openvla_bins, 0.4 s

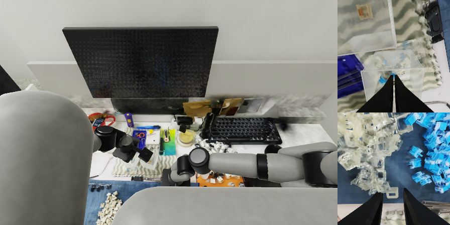R 28 298 673, 1 68 74, -100 -3 4, 25. L -166 195 721, 1 68 73, -42 67 -62, 2. Base. Camera 715, 0 -68 -74

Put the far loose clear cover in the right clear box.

128 128 128 128 128 128 0 128 128 128 128 128 128 67 128 128 128
